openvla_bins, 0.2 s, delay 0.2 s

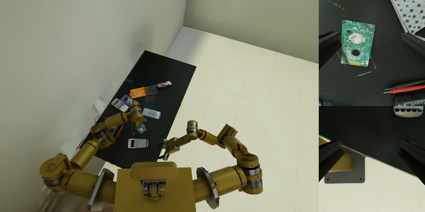R -2 342 1274, -52 44 73, -1 -86 51, 81. L -155 196 1372, -1 52 86, -58 69 -43, 84. Camera 1324, 1 -51 -86

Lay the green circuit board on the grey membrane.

128 128 128 128 128 128 229 127 131 139 128 128 129 247
